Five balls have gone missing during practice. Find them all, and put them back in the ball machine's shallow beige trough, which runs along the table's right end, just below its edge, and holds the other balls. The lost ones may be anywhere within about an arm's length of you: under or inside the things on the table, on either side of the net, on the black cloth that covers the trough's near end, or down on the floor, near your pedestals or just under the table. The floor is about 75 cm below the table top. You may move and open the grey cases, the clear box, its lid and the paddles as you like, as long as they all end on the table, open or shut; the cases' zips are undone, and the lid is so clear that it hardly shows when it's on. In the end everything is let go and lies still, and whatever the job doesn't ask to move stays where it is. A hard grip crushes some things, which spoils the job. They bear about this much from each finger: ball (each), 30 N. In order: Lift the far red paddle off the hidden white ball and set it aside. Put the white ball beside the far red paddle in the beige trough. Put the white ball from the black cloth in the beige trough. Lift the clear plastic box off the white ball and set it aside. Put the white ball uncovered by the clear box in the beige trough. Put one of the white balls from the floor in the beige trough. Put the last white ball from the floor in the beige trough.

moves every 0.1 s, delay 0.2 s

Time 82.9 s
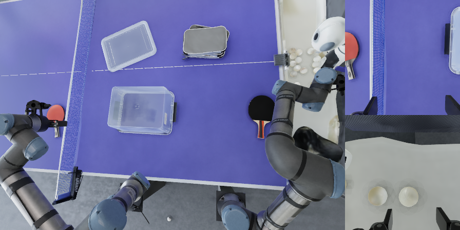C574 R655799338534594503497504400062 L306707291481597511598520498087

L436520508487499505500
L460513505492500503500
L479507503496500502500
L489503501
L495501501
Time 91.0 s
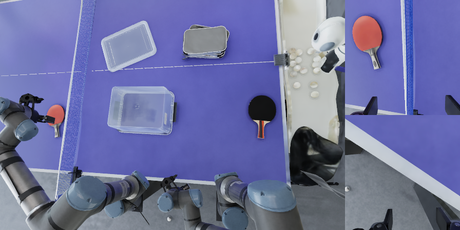C574 R457796198510599500584491554062 L284714294474596496596526495087

R491530459519506491500
R492533455523506493500
R493534452525506496500
R495535451527505499500
R497534451528504502500
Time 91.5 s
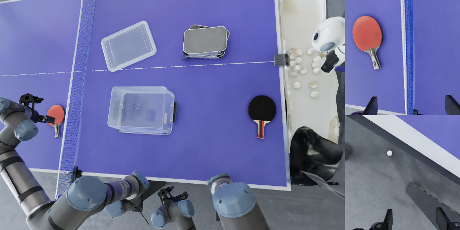C574 R455804187520597516585475546062 L284714294474596496596526495087

R499532454527503505500
R501529457525502507500
R502525463522501508500
R502521469518500508500
R502515477514500507500
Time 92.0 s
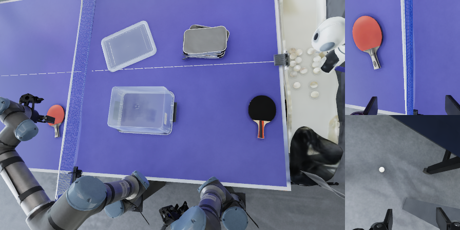C574 R454814173519589541587465534062 L284714294474596496596526495087

R501510485509500505500
R501506491505500503500
R500503496
R500501498
hold
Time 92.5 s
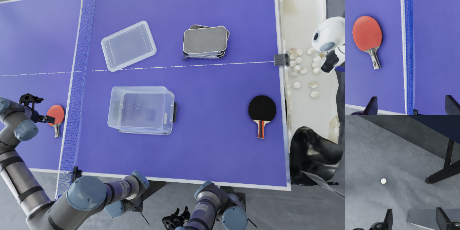C574 R454818167514584553590467529062 L284714294474596496596526495087

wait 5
R499501499
R495504497
R489509493502501501500
R481516489503502502500
R472524485504503503500
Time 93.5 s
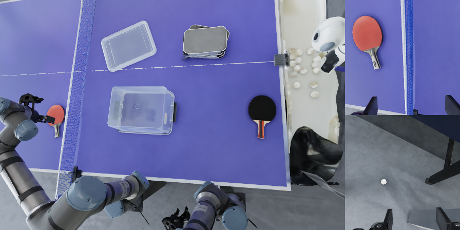C574 R454818166514583554590467529062 L284714294474596496596526495087

R464533481504504504500
R457543479505504505500
R452554478506505506500
R448567479507505507500
R446580481508506508500
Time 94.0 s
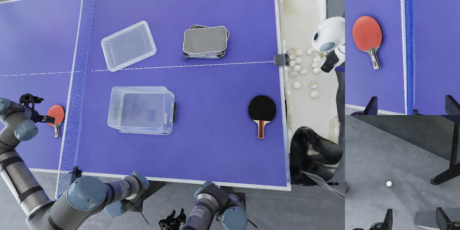C574 R445826161513581557591468525062 L284714294474596496596526495087

R445593485508506508500
R447606491509507509500
R450618499509507509500
R464594503507505507500
R469601510507505507500
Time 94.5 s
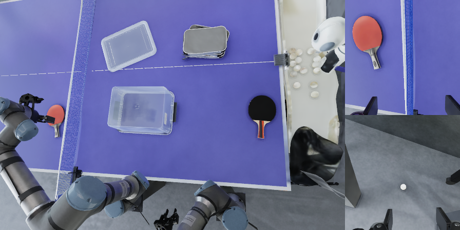C574 R429850156510577563595474517062 L284714294474596496596526495087

R475610518508505508500
R480625528508506509500
R487602525507505507500
R493610534507505507500
R501616542507505507500
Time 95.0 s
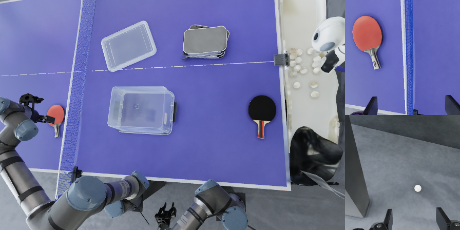C574 R419883159507573568598481510062 L284714294474596496596526495087

R509627553508505508500
R510601545506504506500
R519604553507504507500
R527604559507504507500
R536609568507504508500
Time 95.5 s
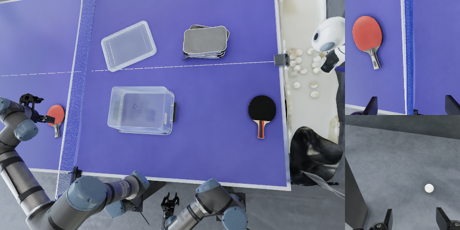C574 R420920172506567574599488504062 L284714294474596496596526495087

R531585556506503506500
R537583560506503506500
R542579562505503506500
R547578566505503506500
R550574567505503506500
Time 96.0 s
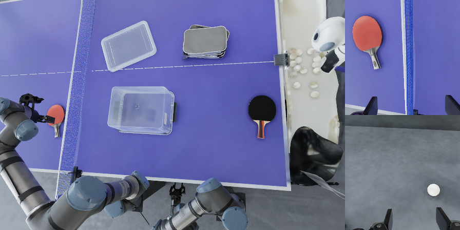C574 R428946188504563578600494500062 L284714294474596496596526495087

R550566564505502505500
R546555557504502504500
R539543547504502503500
R529530534503501503500
R519519522
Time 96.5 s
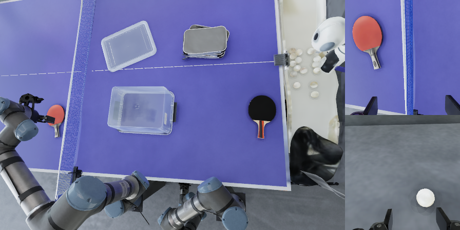C574 R443969208502559581600500497062 L284714294474596496596526495087

R511510513
R506505507
R503502504
R502501502
hold
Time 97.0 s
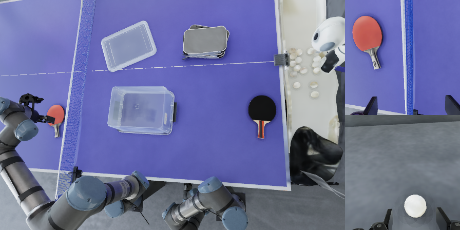C574 R448973213502557582600502497062 L284714294474596496596526495087

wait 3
R500504504
R501509508
R501513512
R502515514
R502517516
R502517516
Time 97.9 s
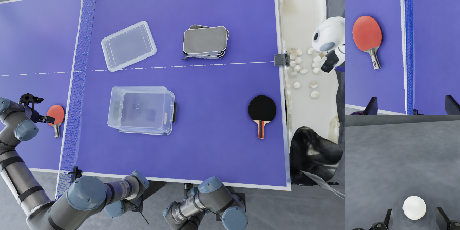C574 R449975215502557582600502497062 L284714294474596496596526495087

R502518517
R502515514
R501513514
R501511513
R500508510500500500476
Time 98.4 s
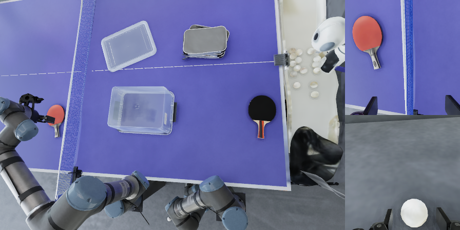C574 R449980220502557582600502497062 L284714294474596496596526495087

R500505507500500500476
R500503504500500499476
R500502502
R500501501500500499490
hold
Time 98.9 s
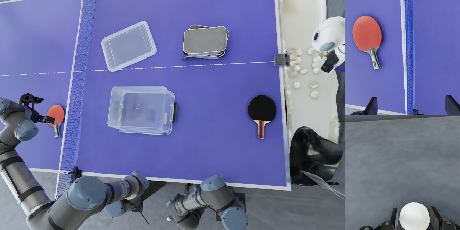C574 R449982223502557582600502497043 L284714294474596496596526495087

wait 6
R498486481499501500500
R496472462
R488456447496504498500
R479445437494506496500
R482454450495505496500
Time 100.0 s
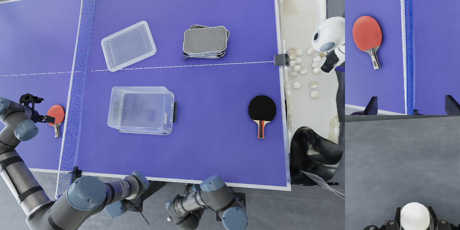C574 R449980220503557582600501496039 L284714294474596496596526495087

R479449451494507495500
R477444452493508494500
R475435451491509493500
R474427449490510493500
R481441462492508494500
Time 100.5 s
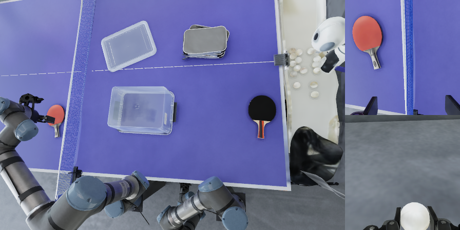C574 R443965204511562578599496490038 L284714294474596496596526495087

R483437463492509494500
R485433464491509494500
R487424463490510494500
R489417462489510494500
R492434471492508495500
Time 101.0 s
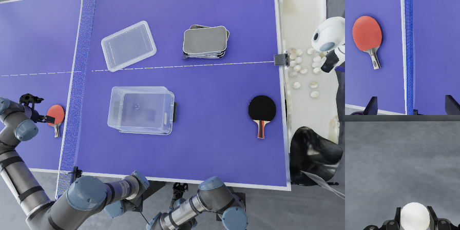C574 R437946192522568570597488481038 L284714294474596496596526495087

R496431473491508495500
R499427474491508495500
R502418474490509494500
R505411474489509494500
R505430480491507495500
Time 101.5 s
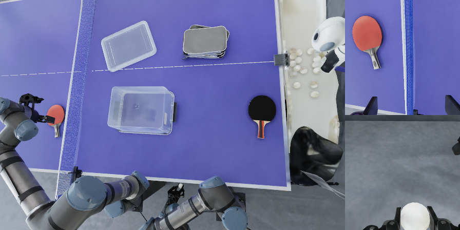C574 R435924182532573561594481473038 L284714294474596496596526495087

R509428482491507495500
R512426483490508495500
R517418484489509495500
R521411484488509494500
R518430488491507496500
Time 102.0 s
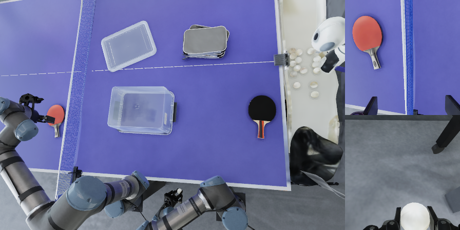C574 R437901176541576550591473468038 L284714294474596496596526495087

R522429489491507495500
R526428490490508495500
R533422491489508495500
R538416491488509495500
R531434494490507496500
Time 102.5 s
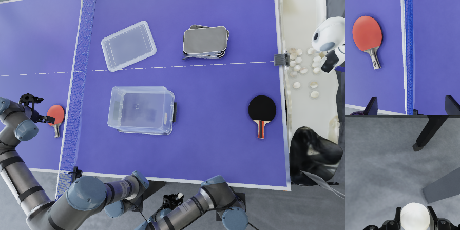C574 R443879172549579538586464464038 L284714294474596496596526495087

R535434495490507496500
R539433496489508496500
R546429497488509496500
R553424497487509496500
R543441498490507497500
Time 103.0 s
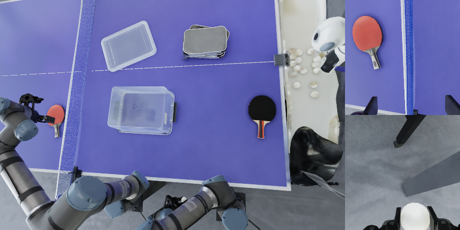C574 R453857170555580525581456461038 L284714294474596496596526495087

R547442499489507497500
R551443500489508496500
R560440501487509496500
R567437501486509496500
R554451501489507497500
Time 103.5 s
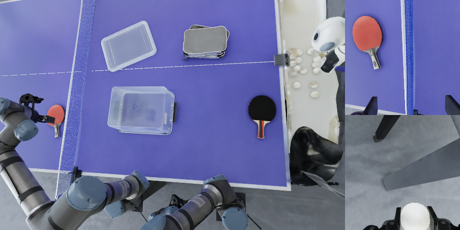C574 R468838169559580511576449460038 L284714294474596496596526495087

R538467500492505498500
R522481500496503499500
R512491500
R506495500
R503498500
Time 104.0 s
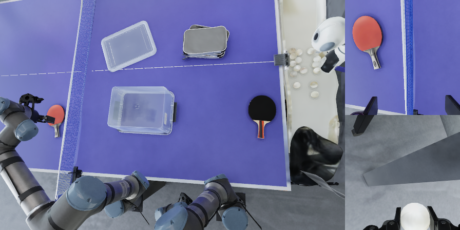C574 R482825170562579498572443461038 L284714294474596496596526495087

R502499500
hold
hold
hold
hold
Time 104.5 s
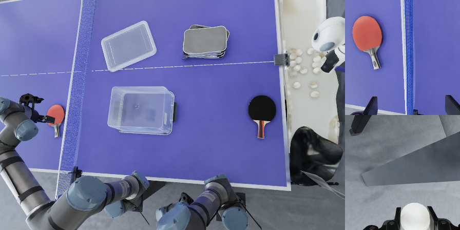C574 R483824170562579498572442461038 L284714294474596496596526495087

hold
R497499501499500500500
R491495503498503501500
R482489507497507503500
R472480513495511506500
R462470521494516508500
R454459533493520511500
R449448546492524514500
R449436562492528516500
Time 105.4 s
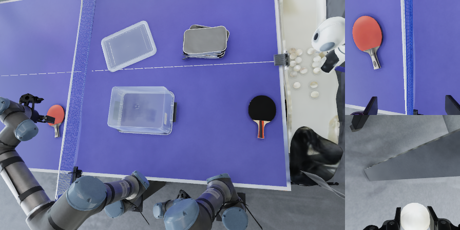C574 R477820172558581490571444457038 L284714294474596496596526495087

R454424577493531519500
R465413591495533520500
R477430575497526516500
R491423582498527517500
R506416588500528518500
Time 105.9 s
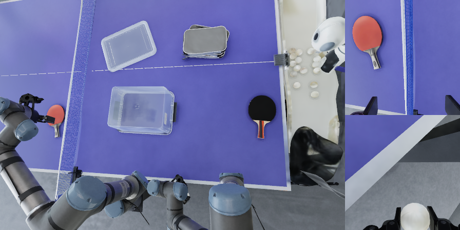C574 R462801191538587469565451441038 L284714294474596496596526495087

R522404597502530520500
R523422577503524516500
R538417577505525516500
R552414571506526516500
R567407568508528516500
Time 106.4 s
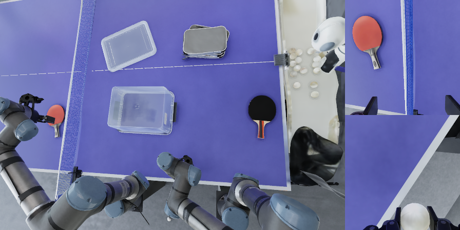C574 R464776217511592462553462424038 L284714294474596496596526495087

R557426551507522512500
R564427543508522511500
R567430533509521510500
R570431525509521510500
R568436518509519509500
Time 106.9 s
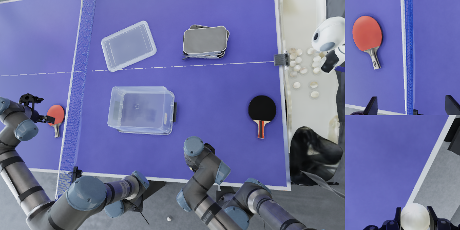C574 R480752235489594469537475410038 L284714294474596496596526495087

R560446510508516507500
R545460505506512505500
R530474502504508503500
R517485500503505502500
R509492500
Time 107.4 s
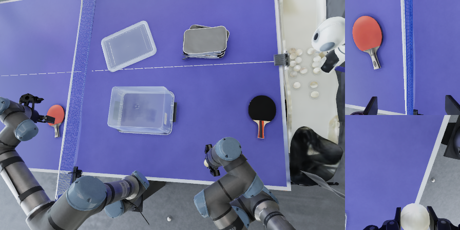C574 R498735240476595480521485403038 L284714294474596496596526495087

R504496500
R502498500
R502499500
hold
hold
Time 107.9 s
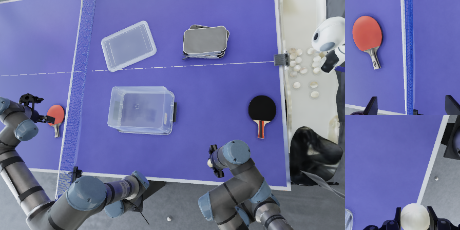C574 R502732240474595483518488402038 L284714294474596496596526495087

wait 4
R500499503
R502497514500500499500
R505495531502501498500
R510492553503502496500
R518491576505503494500
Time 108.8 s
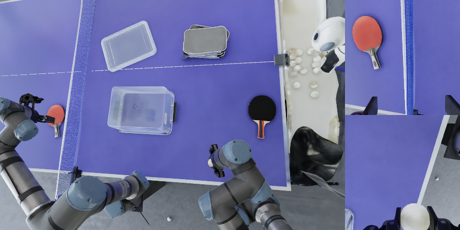C574 R502732241475595483518488402038 L284714294474596496596526495087

R528493599506504493500
R542497619507505491500
R537500597506504493500
R551506608505505492500
R568515618505505491500
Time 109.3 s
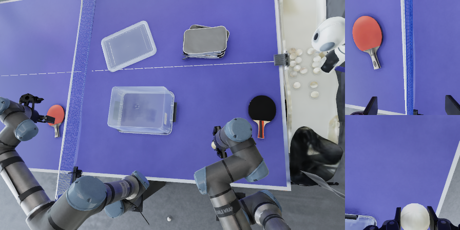C574 R508730265480597489514491401038 L284714294474596496596526495087

R558514595504504492500
R578524608504505491500
R561520579503504493500
R584531592502504491500
R609544600502505489500
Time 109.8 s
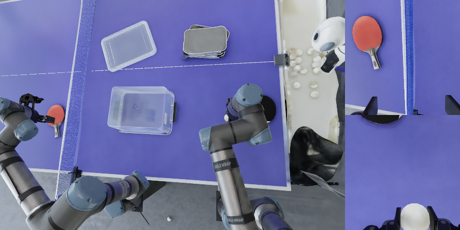C574 R526733296488599494509495401038 L284714294474596496596526495087

R593539581501504491500
R616552585500505490500
R588540560500503493500
R611553562499504491500
R585542544499503494500
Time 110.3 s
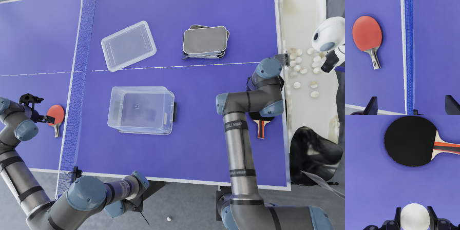C574 R554744322497600496504496400038 L284714294474596496596526495087

R608555546499504492500
R626567542498504491500
R604556532498503493500
R615564526498503493500
R615566518497503493500
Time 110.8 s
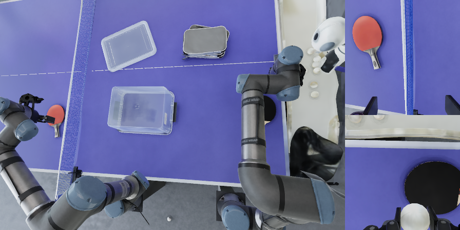C574 R589761338506600494499494400038 L284714294474596496596526495087

R590552512498503494500
R588552507497503495500
R576546502498502495500
R561538500498502496500
R543527499499501498500
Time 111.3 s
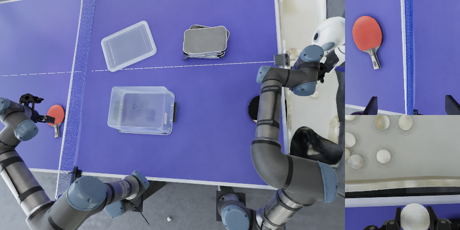C574 R615777343512599492496492400038 L284714294474596496596526495087

R526517500
R514510500
R507505501
R503503501
R502502501
